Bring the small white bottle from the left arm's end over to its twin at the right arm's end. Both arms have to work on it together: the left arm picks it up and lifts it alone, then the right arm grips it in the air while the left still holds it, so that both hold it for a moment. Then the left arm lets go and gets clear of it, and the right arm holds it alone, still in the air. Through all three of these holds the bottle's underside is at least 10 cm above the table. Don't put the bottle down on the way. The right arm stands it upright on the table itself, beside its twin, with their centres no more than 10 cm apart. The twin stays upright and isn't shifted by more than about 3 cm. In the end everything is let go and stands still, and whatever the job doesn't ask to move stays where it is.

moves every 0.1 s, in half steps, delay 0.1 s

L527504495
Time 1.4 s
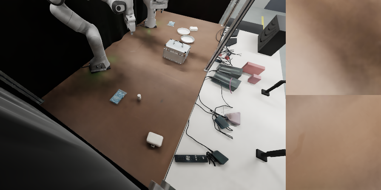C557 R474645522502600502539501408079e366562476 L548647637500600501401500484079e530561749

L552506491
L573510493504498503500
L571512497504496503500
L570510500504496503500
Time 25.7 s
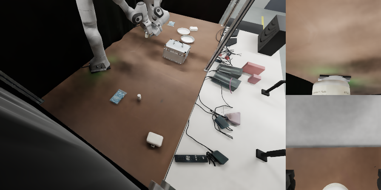C557 R516669562523596514550500413029e421560503 L520670563427553457550500414075e539567674

L549440533
L542444528
L533454524
L514480513
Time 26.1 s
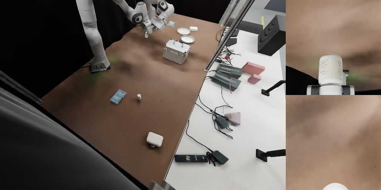C557 R516669562523596514550500413029e421560503 L529659569427553457550500414075e540562682

L503494505
L498504501
hold
hold
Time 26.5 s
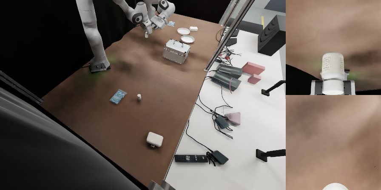C557 R516669562523596514550500413029e421560503 L529658569427553458550500413075e540562684

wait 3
R510502484500502500500e503500496
R532510440502512499500e511502492
R561522375503528501500e522504482
R577536315503540501500e535508473
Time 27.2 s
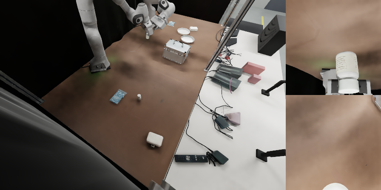C557 R522671549524596512540501408029e423560500 L530658569427553458550500413075e540562684

R576542269503548501500e541510463
R558546231504554500500e540512452
R526550200504560500500e537514440
R488552184502564499500e532514431
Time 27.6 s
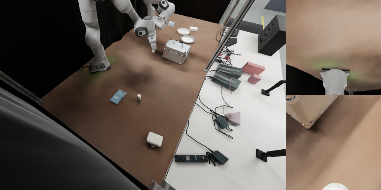C557 R534681491527596503498504400029e430562490 L530658569427553458550500413075e540562684

R445550188499564498500e525514426
R408548207497562499500e513514426
R382544239496558502500e504514426
R370538281496552502500e497514434
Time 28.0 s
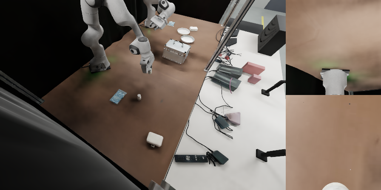C557 R516691426524596489451502413029e434565475 L530658569427553458550500413075e540562684

R375528330496542500500e492510446
R400520385497530499500e491508462
R443512442498518501500e496504479
R485504483e501502493
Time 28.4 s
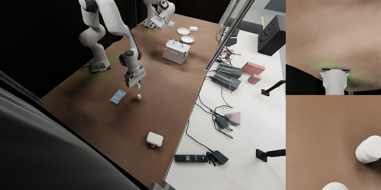C557 R493696399520596481432500427029e432567466 L530658569427553458550500413075e540562684

hold
hold
hold
hold
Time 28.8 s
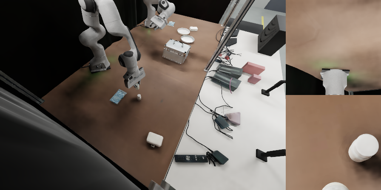C557 R494696399520596481431500427029e433568464 L530658569427553458550500413075e540562684

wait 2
R503514492
R502528483
R504544482
R505542488
R506534495
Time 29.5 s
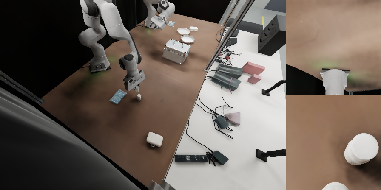C557 R494704396519596481431499427029e436571460 L530658569427553458550500413075e540562684

R504526495
R503520496
R502518499
R502514499
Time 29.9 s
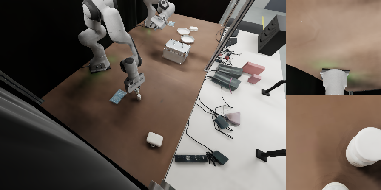C557 R494708396519596481431499427029e439575457 L530658569427553458550500413076e540562684

R501514497
R501514497
R504514500
R503510501
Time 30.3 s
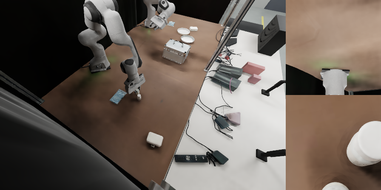C557 R494711396519596481431499427029e440576455 L530658569427553458550500413076e540562684

R502504499
R500504500
R500504500
R500504500
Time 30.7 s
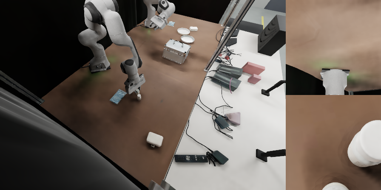C557 R495711396520596481431500427029e440577454 L530658569427553458550500413076e540562684

R500504500
R500504500
R500504500
R500504500
R500502500502500499540
R500502500502500499540
R500484500500498500538
R499466503500500500516
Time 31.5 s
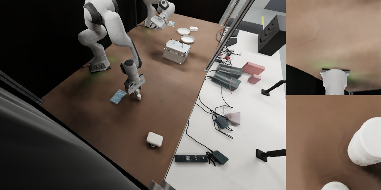C557 R494711395520596481432500427074e438575455 L530658569427553458550500413076e540562684

R488436515
R478418523
R472416528
R470428529
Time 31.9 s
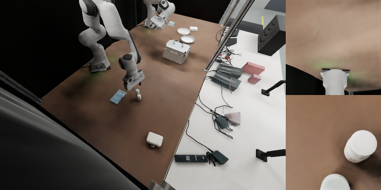C557 R492696399521596481431501427076e432568463 L530658569427553458550500413076e540562684

R480466517
R492492506
R502506499
hold
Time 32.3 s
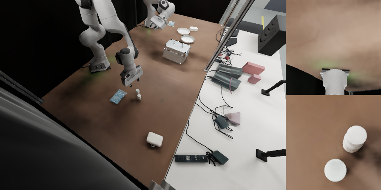C557 R489692401520596481431500427076e427564468 L530658569427553458550500413076e540562684

hold
hold
hold
hold
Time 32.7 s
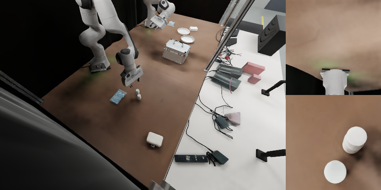C557 R489692401520596481431500427076e427564468 L530658569427553458550500413076e540562684

hold
hold
hold
hold
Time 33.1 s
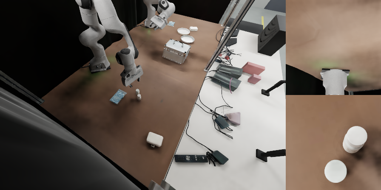C557 R489692401520596481431500427076e427564468 L530658569427553458550500413076e540562684

hold
hold
hold
hold
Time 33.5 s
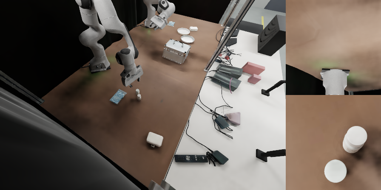C557 R489692401520596481431500427076e427564468 L530658569427553458550500413076e540562684

hold
hold
hold
hold
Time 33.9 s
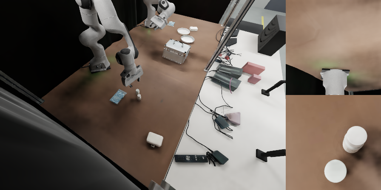C557 R489692401520596481431500427076e427564468 L530658569427553458550500413076e540562684

done
